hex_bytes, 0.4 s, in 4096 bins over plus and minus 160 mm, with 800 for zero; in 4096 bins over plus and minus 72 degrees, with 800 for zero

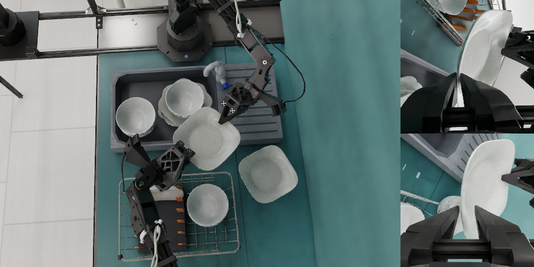R -30 1013 237, 55 64 53, 43 -77 47, 18. L 67 1024 342, -53 61 -59, -40 -80 -45, 3. Camera 1275, 0 96 29, 100 0 0

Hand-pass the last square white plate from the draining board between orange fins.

8087FE8017FE7FB802FFF8007FF7FF800800800FFF
